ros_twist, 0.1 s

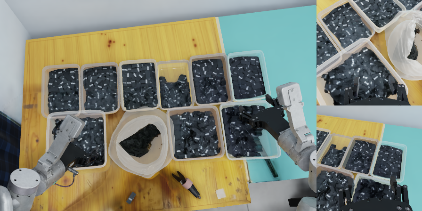R 457 -334 179, 78 20 -60, 25 -97 0, 71. L 436 133 103, 48 -39 -78, -62 -78 0, 60. Camera 241 -43 1020, 29 -4 -96, -15 -99 0

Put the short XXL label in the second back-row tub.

right_twist: {linear: {x: 0.000, y: 0.000, z: 0.000}, angular: {x: 0.00, y: 0.00, z: 0.00}}
right_gripper: {position: 0.071}
left_twist: {linear: {x: -0.002, y: -0.004, z: -0.025}, angular: {x: 0.06, y: 0.07, z: -0.05}}
left_gripper: {position: 0.047}
